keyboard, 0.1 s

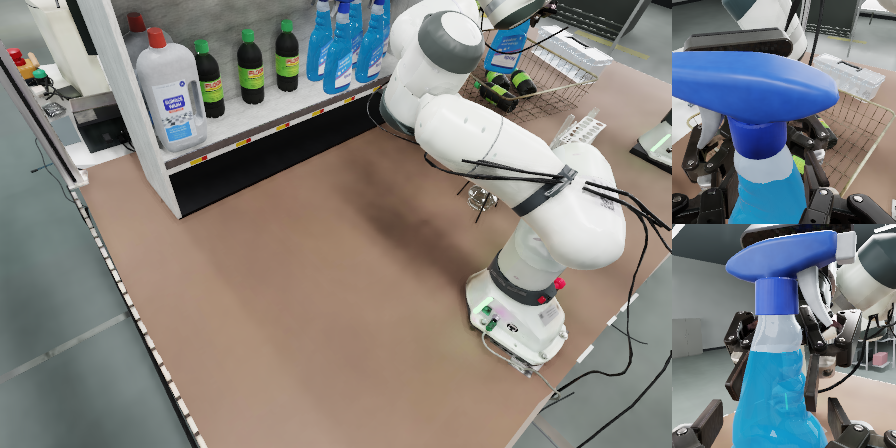R 561 383 1147, -10 -1 -99, -100 1 10, 88. L 563 361 1155, 32 53 79, 93 -2 -37, 55. Camera 768, 6 75 66, 100 -9 0

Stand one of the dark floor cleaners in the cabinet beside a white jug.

R> d1 f1 w5 L> x40
